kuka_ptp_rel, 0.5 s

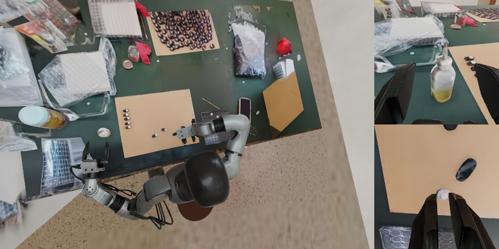R joints -111 -48 94 -32 85 70 7, 183 -87 42, -1 -2 -100, 100 8 -1, 11. L joints 22 30 57 -15 -43 17 -55, 191 341 120, 97 -20 -14, -20 -98 2, 61. Camera 176 168 847, 5 -29 -95, -17 -95 28

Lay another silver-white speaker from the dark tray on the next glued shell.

R: PTP_REL {A1 -1.84, A2 13.28, A3 -1.66, A4 10.72, A5 6.99, A6 1.16, A7 -4.74}
R: GRIP(5.9)
L: GRIP(61.7)
